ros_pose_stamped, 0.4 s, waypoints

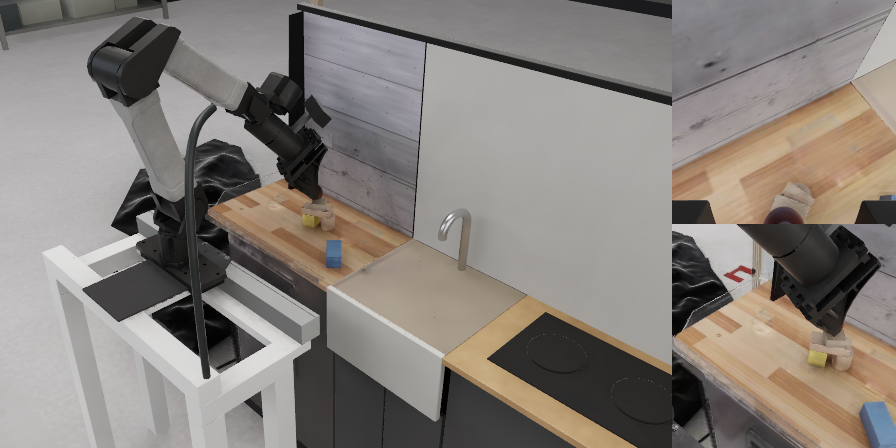R 294 -27 80, 61 -35 -71, -49 -87 1, 27. Camera -515 -940 714, 60 62 -50, 72 -69 0
pose: {position: {x: 0.2936, y: -0.0272, z: 0.0801}, orientation: {x: 0.896, y: -0.233, z: 0.365, w: 0.098}}
gripper: {position: 0.0271}

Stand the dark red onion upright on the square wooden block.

pose: {position: {x: 0.2977, y: -0.0304, z: 0.0751}, orientation: {x: 0.896, y: -0.232, z: 0.365, w: 0.099}}
gripper: {position: 0.0000}
